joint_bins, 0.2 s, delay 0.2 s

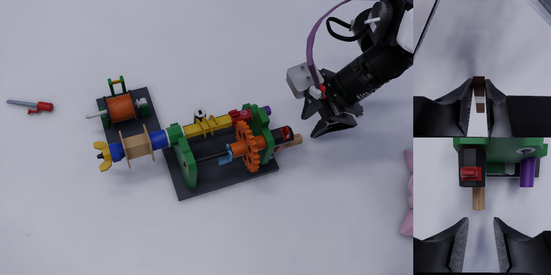R joints 3 121 96 -77 -38 -111, 365 -207 82, -19 61 -77, 94 33 2, 32. L joints 47 59 35 -51 -11 -78, 128 444 68, 4 31 -95, 79 57 22, 14. Camera 3 12 706, 47 -5 -88, -1 -100 5

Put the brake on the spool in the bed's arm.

128 128 128 128 128 128 93 111 133 129 144 119 141 0
